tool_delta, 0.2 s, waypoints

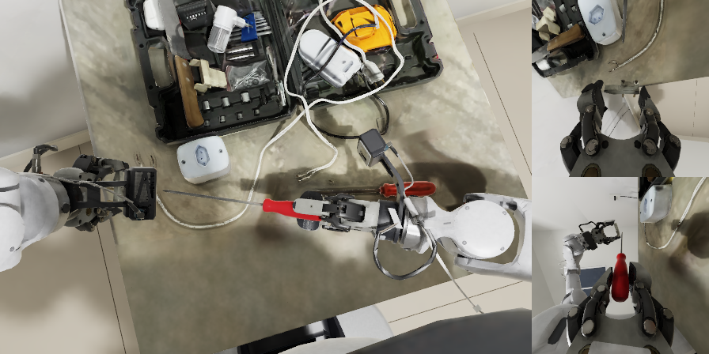R 51 670 78, -97 15 17, 15 99 -1, 25. L -236 690 109, 24 93 28, -5 30 -95, 57. Camera 814, 0 98 18, 100 0 0

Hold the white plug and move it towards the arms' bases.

R493527469497496456475 L531540507490495493460
